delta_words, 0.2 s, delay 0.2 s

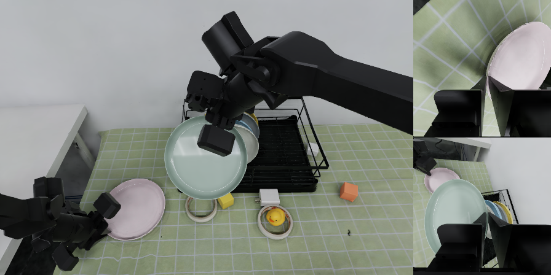R -3 367 389, -39 80 45, 29 -36 89, 3. L -295 645 250, 26 93 28, 62 -38 69, 3. Camera 663, -3 74 67, 100 4 0

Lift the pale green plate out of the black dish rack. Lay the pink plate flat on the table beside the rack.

R right 0 tipaway 0 close 3 L up 2 near 1 tipaway 0 open 14
